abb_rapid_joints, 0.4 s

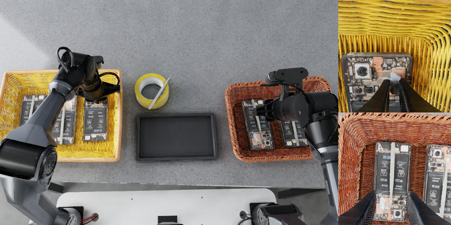R joints 3 73 -64 -2 68 -3, 273 -288 149, 35 1 -94, 8 -100 1, 34. L joints -14 110 -83 0 67 -18, 359 202 40, 3 0 -100, 5 -100 0, 11. Camera -1 4 861, 35 -2 -94, -2 -100 1
T_ROB_R: MoveAbsJ [3.0,72.8,-64.3,-2.0,68.4,-2.6], vmax, fine, tool0;
T_ROB_R: g_MoveTo 33.5;
T_ROB_L: MoveAbsJ [-14.5,109.7,-82.5,-0.3,67.4,-18.5], vmax, fine, tool0;
T_ROB_L: g_MoveTo 10.8;

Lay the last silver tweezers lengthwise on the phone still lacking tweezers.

T_ROB_R: g_MoveTo 34.6;
T_ROB_L: g_MoveTo 21.0;
